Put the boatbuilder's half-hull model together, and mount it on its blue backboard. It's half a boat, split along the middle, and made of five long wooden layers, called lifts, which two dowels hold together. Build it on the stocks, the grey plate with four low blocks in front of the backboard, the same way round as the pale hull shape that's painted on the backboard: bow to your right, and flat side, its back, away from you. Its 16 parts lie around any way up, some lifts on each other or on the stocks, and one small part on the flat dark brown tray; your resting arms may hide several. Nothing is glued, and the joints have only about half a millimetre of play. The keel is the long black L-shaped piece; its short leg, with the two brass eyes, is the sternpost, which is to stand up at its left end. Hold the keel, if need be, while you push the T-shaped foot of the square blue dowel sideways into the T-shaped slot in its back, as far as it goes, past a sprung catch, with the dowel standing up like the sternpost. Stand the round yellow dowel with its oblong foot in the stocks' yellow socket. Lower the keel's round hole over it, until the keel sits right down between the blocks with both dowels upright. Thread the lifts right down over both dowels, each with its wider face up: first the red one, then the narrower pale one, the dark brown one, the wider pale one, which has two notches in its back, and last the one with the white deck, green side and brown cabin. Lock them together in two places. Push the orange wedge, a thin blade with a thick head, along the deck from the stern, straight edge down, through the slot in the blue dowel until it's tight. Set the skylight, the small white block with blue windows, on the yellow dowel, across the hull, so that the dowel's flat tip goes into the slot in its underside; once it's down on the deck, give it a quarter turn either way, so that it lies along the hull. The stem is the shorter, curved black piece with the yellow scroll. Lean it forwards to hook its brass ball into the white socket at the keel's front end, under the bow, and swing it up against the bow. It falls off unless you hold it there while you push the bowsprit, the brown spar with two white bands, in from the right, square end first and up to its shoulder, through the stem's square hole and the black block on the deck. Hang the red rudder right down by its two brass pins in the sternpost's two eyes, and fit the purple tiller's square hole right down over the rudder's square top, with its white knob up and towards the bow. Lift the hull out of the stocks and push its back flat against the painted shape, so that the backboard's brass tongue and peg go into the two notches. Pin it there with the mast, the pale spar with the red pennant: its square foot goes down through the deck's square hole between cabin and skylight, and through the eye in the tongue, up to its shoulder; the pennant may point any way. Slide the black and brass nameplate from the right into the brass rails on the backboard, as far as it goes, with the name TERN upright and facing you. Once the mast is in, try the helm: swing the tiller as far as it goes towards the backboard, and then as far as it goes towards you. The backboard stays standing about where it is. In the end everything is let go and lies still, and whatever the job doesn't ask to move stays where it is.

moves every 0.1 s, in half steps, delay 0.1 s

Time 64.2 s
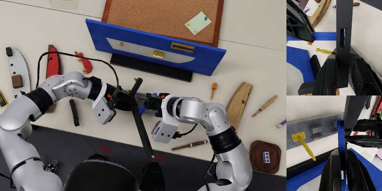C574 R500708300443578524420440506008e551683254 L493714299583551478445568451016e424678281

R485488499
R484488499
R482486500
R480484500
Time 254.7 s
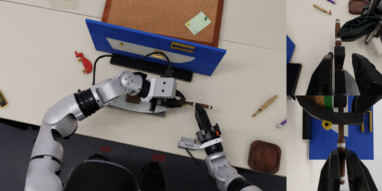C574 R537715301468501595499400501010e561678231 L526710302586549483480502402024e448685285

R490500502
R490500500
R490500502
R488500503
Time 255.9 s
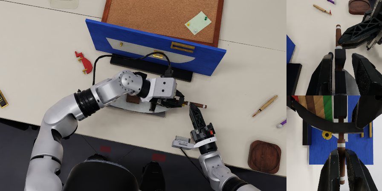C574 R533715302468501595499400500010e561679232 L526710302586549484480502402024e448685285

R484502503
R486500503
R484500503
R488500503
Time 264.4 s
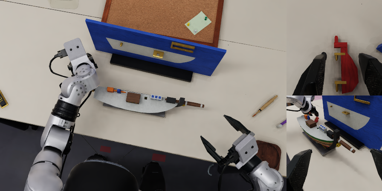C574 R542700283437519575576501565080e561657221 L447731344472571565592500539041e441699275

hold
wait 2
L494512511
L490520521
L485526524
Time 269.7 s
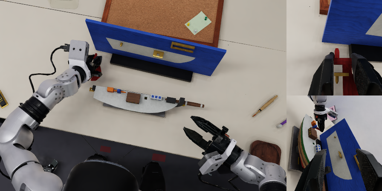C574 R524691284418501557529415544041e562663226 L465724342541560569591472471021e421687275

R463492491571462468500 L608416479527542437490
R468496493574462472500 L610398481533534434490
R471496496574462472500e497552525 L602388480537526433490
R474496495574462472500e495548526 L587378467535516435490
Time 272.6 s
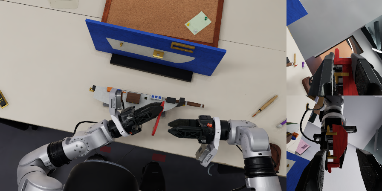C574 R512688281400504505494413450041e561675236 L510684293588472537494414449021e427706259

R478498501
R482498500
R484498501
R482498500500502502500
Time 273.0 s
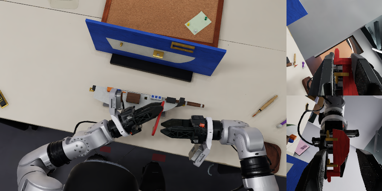C574 R508688281400504505494414449041e561676236 L510684294588472537494414449021e427706259

R484498501
R484498501
R484498501
R486498501
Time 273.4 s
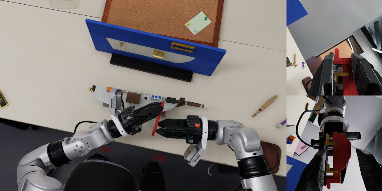C574 R505689281400504505494414449041e561677236 L510684294588472537494414449021e427706259

R492496500
R496498501
R500496500
hold
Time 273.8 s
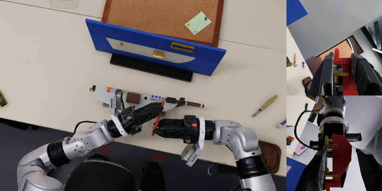C574 R504689281400504505494414449041e560678236 L510684294588472537494414449021e427706259

R500498500498500500460
R500498500498500500460
R500498500498500500474
R500498500498500500476
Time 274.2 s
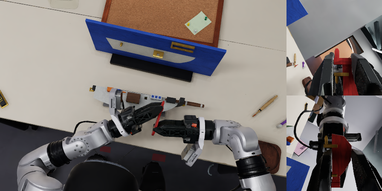C574 R504688281400504505494414449024e560678236 L510684294588472537494414449021e427706259

R500498500500500500476
R500500500500500502476
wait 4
L500500500500498500514
L500498500500498500514
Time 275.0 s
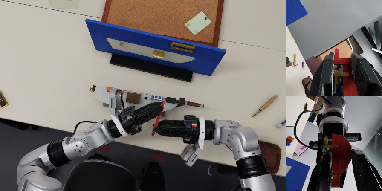C574 R504688281400503505494414449024e560678236 L510684294588472537494414449022e427706259

L500498500500500500512
hold
hold
hold
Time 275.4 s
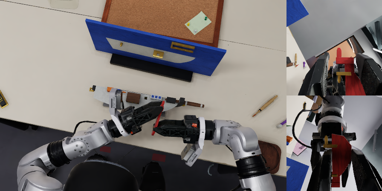C574 R504688281400502505495414449024e560678236 L510684294588472538495414449034e427706259

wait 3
L493502495
L486504493
L476508491
L473510489
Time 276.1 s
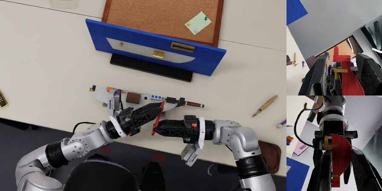C574 R504688281400503505495414449024e560678236 L509684293588472537494414449034e426706258

L473508489
L480504492
L484504493
L485506495
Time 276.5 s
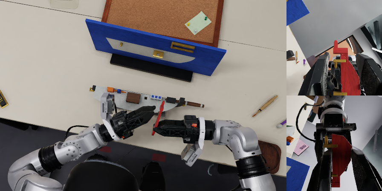C574 R504688281400503505495414449024e560678236 L505685291589472537494414449034e422705255

L483508496
L483506496e490500480
L485506495e491502479
L491502496
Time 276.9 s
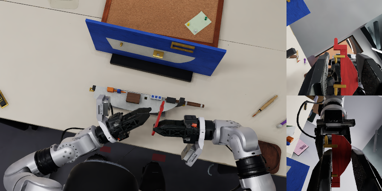C574 R504688281400503505495414449024e560678236 L502686290588472537494414449034e420704252

hold
hold
L500506500
L500506500
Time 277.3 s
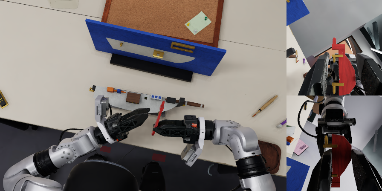C574 R504688281400503505495414449024e560678236 L501686290588471537493414449034e420704251

L500506500
L500504500
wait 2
L482498504509500504500
L465492508521502510500
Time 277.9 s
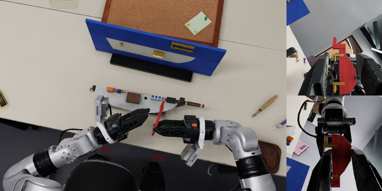C574 R504688281400503505495414449024e560678236 L501686290589472537494414449034e418703251

L443482512534504513500
L433472512541506512500
R497502505504502489490 L425472502550514524500
R494506509508502478490 L419476493557520537500
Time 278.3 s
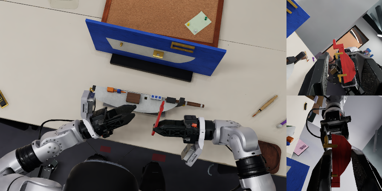C574 R504689281400504505494414449025e560677237 L492685291593475528501427432034e410694252

R489510515513504466490 L440484488557526547500
R487510517518504461490 L467484489555528548500
R484516522524506448490 L502488500557526547500
R483520528530506438490 L522494510559524549500
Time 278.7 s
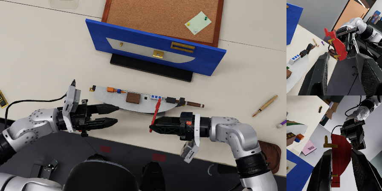C574 R502691284404525509475423442025e561675238 L483683287600497506504454411034e403677255

R483526528532508432490 L531496522563522546500
R485530528534508429490 L527506529561518548500
R487532523534506429490 L509512535561520546500
R489532523534506431490 L496518538561522546500
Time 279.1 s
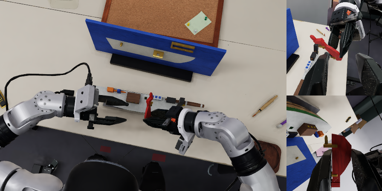C574 R499695289422559522446454430025e560671243 L489680288597524493494494400034e407672265

R493534524534506431490 L483522543561526544500
R497534523534506431490 L477522544560530542500
R501536524536504431490 L479522545560532542500
R505536523536506431490 L487520546562534540500
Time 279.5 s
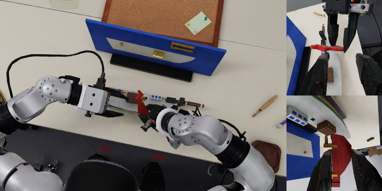C574 R497699294452578541434498425024e555667253 L487685293584553488471526408034e412669272

R507532521534504438490 L493516544555532537500
R508526517529504445490 L495512542550526532500
R509520514522504459490 L495504534538518523500
R508516510516504470490 L496500528528514517500
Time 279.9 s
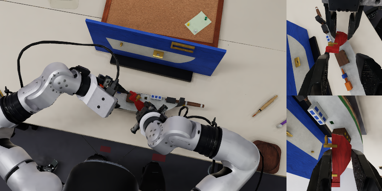C574 R497704298481579558440537429024e548664262 L486688298568573493446543427034e417667277

R508508509509504484490 L500494518516506507500
R505502505505502493490 L503490514508502500500
R503498503 L502486510
R501498504 L504486509
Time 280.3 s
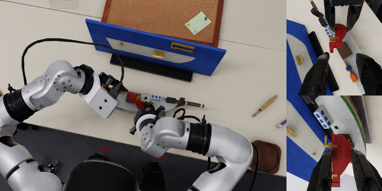C574 R498705298489578562444546431024e545664265 L485690300563578495440545434034e418666279

R501498504 L504486509
R501498504 L504484507
R501498504 L503486505
L503490503
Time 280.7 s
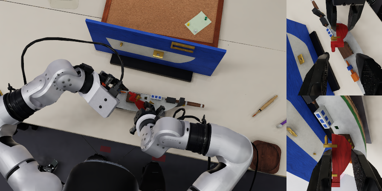C574 R498705299489578562444547432024e545664265 L485689301563577496440545434034e418666279

L501494504
hold
hold
hold
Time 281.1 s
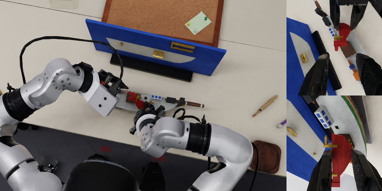C574 R498705299489578562444547432024e545664265 L486688301564577497441547434034e418666279

hold
L508514500500498500500
L515526503
L517534504500494500500
L509526502
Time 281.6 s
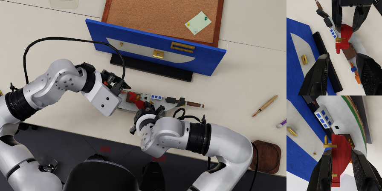C574 R498705299489578562444547432024e545664265 L488690302565576498442547434034e419667279

L506522501
L508520500
L510522500
L508520498
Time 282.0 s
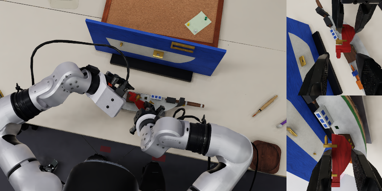C574 R498705299489578562444547432025e545664265 L490693302565576499443548433034e420668280

L506520501
L508520500
L508516498
L502512500
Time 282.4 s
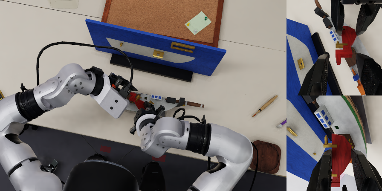C574 R498705299489578562444547432025e545664265 L491695302565576498443548433034e421669281

L498508500
L498508500
L498508500
L498506500498500500465
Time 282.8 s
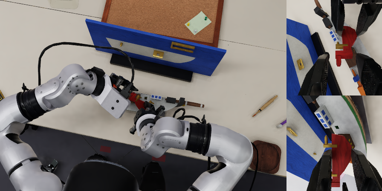C574 R498705299489578562444547432025e545664265 L492696302565576499443547433034e421669281

L498504500498500500465
L500502498500500500479
L500502498500500500479
L500502500500500500480
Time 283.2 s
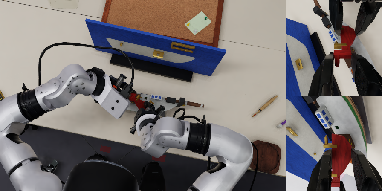C574 R498705299489578562444547432025e545664265 L491696302565576498443547433021e421670281

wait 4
R498498500500500500514
R498498500500500500514
R500500498500500500512
hold
hold
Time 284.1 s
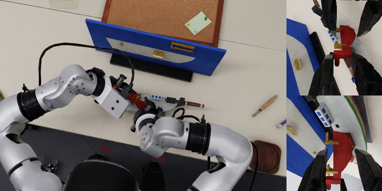C574 R498705299489577563444547432037e545664265 L491697302565576498443547432021e421670281

hold
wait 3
R501494494
R502488489
R502476479
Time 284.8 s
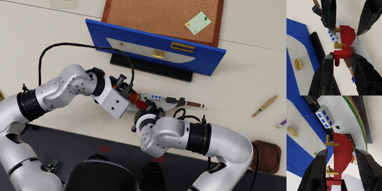C574 R498705298490577562444547432037e545663264 L491697302565576498443547432021e421670281

R502466473
R502464469
R500468469
R498482480
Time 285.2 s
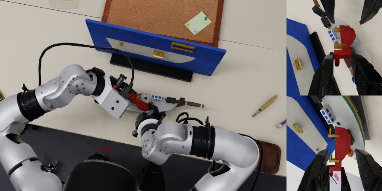C574 R499699294490577563444548432037e546658263 L491697302565576498443547432021e421670281

R498492490
hold
hold
hold
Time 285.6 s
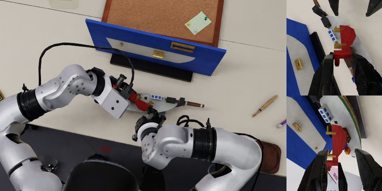C574 R499698292489578562444547432037e547657262 L491696302565576498443547433021e421670281

hold
hold
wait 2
R504500499495508507540 L480504492508506507490
R506502499489514517540 L462508486513512514490
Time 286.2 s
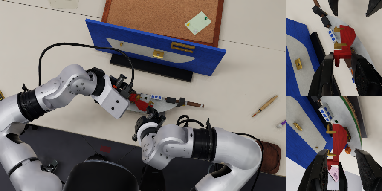C574 R499697292489577562444547432044e547657262 L491696302565576498443547433021e421669280

R510504498481524527530 L438514478523520522490
R509506496478528531511 L429520472526526527490
R515504495470538541500 L410528472536536535490
R519504492465544548500 L400534472542546542490
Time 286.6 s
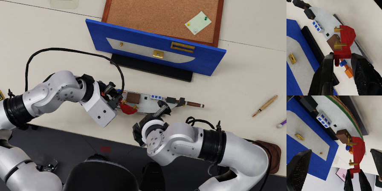C574 R501698292487582556428531438081e551658258 L480698299554584503430547446021e415666276

R523502493460550553500 L393554498541554549490
R518502490461550555500 L394570521538558551490
R521500491461550557500 L407570551534554544490
R518498490462550559500 L414562567531548540490
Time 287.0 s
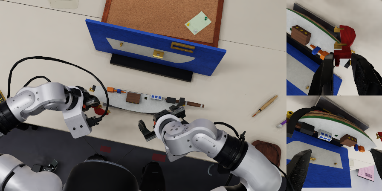C574 R507699291477588542408494461081e557659250 L463707300533594512408535484021e410664270

R521496491462550559500 L446538565524542526490
R521494491462550559500 L465522558518534519490
R521494493462548559500 L483506545512526510490
R521494493462550561500 L489502537509520506490
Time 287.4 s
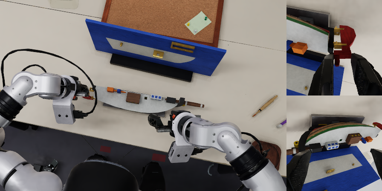C574 R512699289459586532409458496081e560659240 L456712311524595520403522513021e412667273

R523496493462550561500 L492502520505512503490
R523498493462550561500 L491504508
R525496495462550561500 L494504499
R527498494462550561500
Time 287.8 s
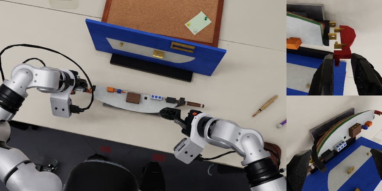C574 R517700288441575529433434534081e561659233 L455712315524595522404519521021e414667275

R529496494462552561500 L498504498
R531496493462552561500 L498504498
R533494493464552561500 L498504498
R536494494464554563500 L498502498
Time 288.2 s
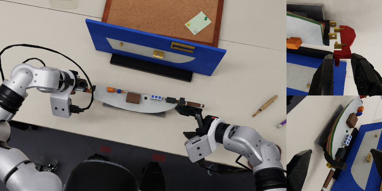C574 R523701286427560534473430566081e562658228 L455712315524595522404519521021e414667275

R538492496466554562500
R540490498466554562500
R545490499468554562500
R547490498468554562500
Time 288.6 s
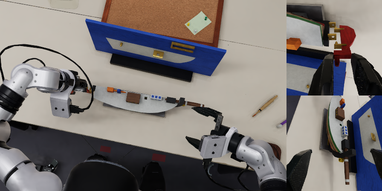C574 R529700285422542547520445581081e562658225 L454712315524595522404519521021e414667275

R551492497468554562500
R554494497468556562500
R549500492471550555500
R543502491474544549500
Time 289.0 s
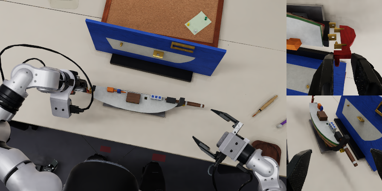C574 R537700284428526564559476577081e561658223 L454712315524595521404519520021e414667275

R533504491479532537500
R527504492483524528500
R517506492489514515500
R511506494493508506500
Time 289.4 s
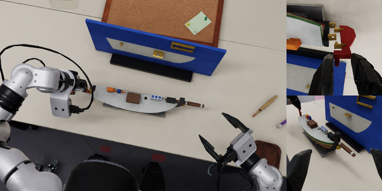C574 R541699284435519574575497566081e561657222 L454712315524595521404519520021e414667275

R507506494494504501500
R505508493
R505506495
R505506495
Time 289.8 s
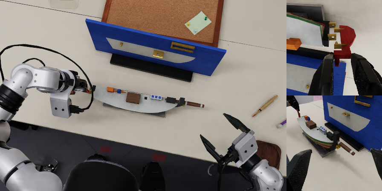C574 R542699283436519575576500565081e561657221 L454712315524595521404519520021e414667275

R503504495
R503504497
hold
hold
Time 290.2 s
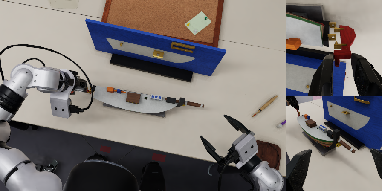C574 R542700283437520575576501564081e561657221 L454712315524595521404519520021e414667275

hold
L502502502502498500490
L506504501
L509506502
L511504502504500499490
L508508500
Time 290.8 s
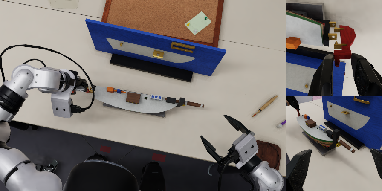C574 R542700283437520575577501564081e561657221 L455713315524595522404520518021e414668275

L506508501
L504502501
L506500501
L506500501
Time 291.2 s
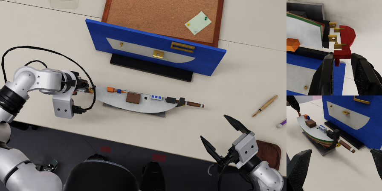C574 R542700283437520575577501564081e561657221 L455714315524594523404520518021e414668275

L504500501
L504500499
hold
hold
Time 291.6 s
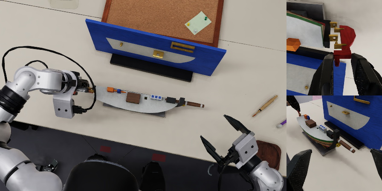C574 R542700283437520575577501564081e561657221 L456714315524594523404520518021e414669275

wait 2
L504502499
L504502499
L504504499
L502508500
